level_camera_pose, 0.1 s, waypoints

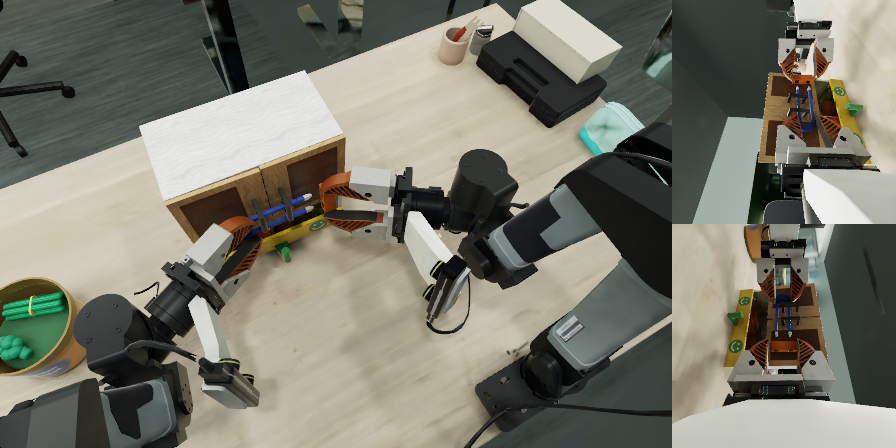R -5 515 305, -99 6 12, -4 -99 9, 54. L -126 516 253, 55 5 83, 4 100 -9, 36. Camera 659, 0 89 46, 100 0 0
R499629326401506512496401509054 L468629313555505583504600491036

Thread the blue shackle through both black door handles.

R497629326401505512496400509039 L469629313555506583504600491021
